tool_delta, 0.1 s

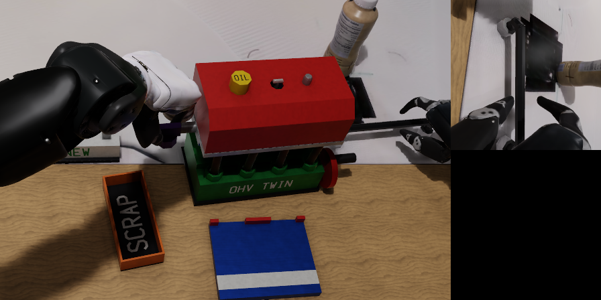R 425 696 640, -48 67 57, -17 -71 68, 26, tips -1 92 171, -1 139 178, -14 100 120, -32 100 119, -50 103 119. L 17 557 449, 5 100 2, 54 -5 84, 22, tips -1 100 164, -4 141 174, 7 102 116, 26 106 115, 44 111 111. Camera 759, 13 78 61, 99 -16 0

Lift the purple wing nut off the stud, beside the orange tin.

R500500500500500500506t500501500i500499500 L516477521502500498478t500500500
